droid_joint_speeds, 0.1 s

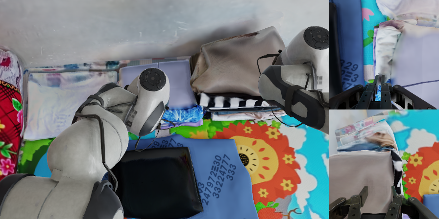R joints -1 25 0 -102 -2 143 98, 731 -316 210, 28 -4 -96, -95 11 -28, 53. L joints -9 34 -10 -103 17 150 -124, 680 90 108, 25 0 -97, 97 6 25, 9. Camera 120 83 1106, 51 -2 -86, -5 -100 0

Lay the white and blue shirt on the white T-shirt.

[0.00, 0.00, 0.00, 0.00, 0.00, 0.00, 0.00, 0.41, 0.23, -0.04, -0.03, -0.07, -0.06, 0.04, 0.22, 1.00]
